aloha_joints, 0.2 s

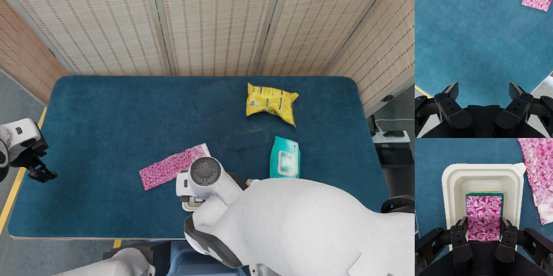R joints 30 -3 13 -169 2 166 -93, 242 -28 57, 0 0 -100, 100 -2 0, 52. L joints 13 -18 22 -154 10 137 36, 328 470 192, 0 0 -100, -82 -58 0, 84. Camera 125 -34 867, 38 0 -93, -4 -100 -1
[0.226, -0.319, 0.381, -2.692, 0.175, 2.385, 0.630, 0.98, 0.529, -0.046, 0.219, -2.942, 0.032, 2.896, -1.618, 0.61]

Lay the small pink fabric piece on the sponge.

[0.226, -0.319, 0.381, -2.692, 0.175, 2.385, 0.630, 0.98, 0.527, -0.037, 0.219, -2.942, 0.030, 2.911, -1.618, 0.77]
